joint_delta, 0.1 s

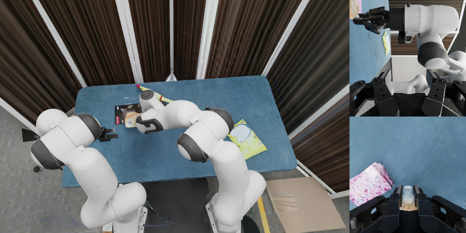R joints 39 31 -2 -113 1 144 128, 493 119 63, 1 -1 -100, -69 72 -1, 19. L joints 20 25 24 -129 -55 64 28, 363 311 230, 3 -100 1, 0 1 100, 60. Camera -112 22 1262, 48 -3 -88, -6 -100 0

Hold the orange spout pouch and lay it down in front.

R487404506434488467443481 L500500500500500500500499
